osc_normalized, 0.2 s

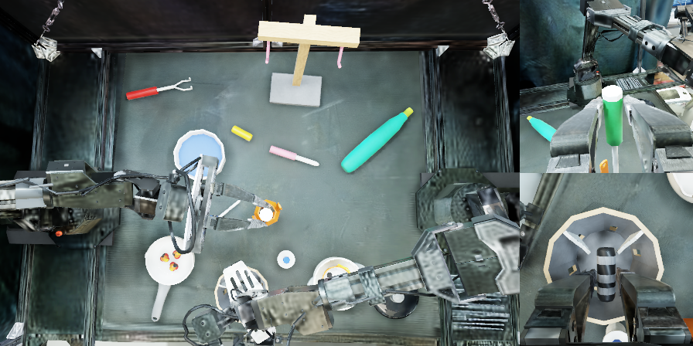R -184 49 89, -13 25 -96, 90 44 0, 19. L -9 5 311, -17 -98 -4, -98 17 0, 20. Camera -3 -5 843, 11 3 -99, 1 -100 -3

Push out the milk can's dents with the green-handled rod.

[0.002, 0.000, -0.034, 0.004, 0.001, 0.001, 1.00, 0.001, -0.001, -0.053, 0.000, 0.000, 0.000, 1.00]
